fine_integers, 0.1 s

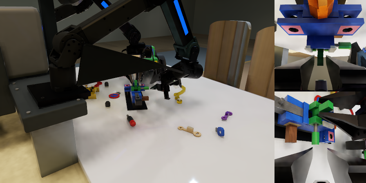R 402 -128 82, -11 81 -58, 35 57 74, 24. L 340 -92 95, -41 -67 -62, 86 -52 -1, 23. Camera -146 -737 383, 56 74 -37, 79 -61 0
40153,-12797,8168,-3917,-25462,-12795,2383,34002,-9244,9541,21749,12282,-10607,2266

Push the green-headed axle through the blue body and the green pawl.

39998,-13078,7618,-3865,-25717,-12335,2499,33895,-9341,9832,21640,12270,-10762,2280
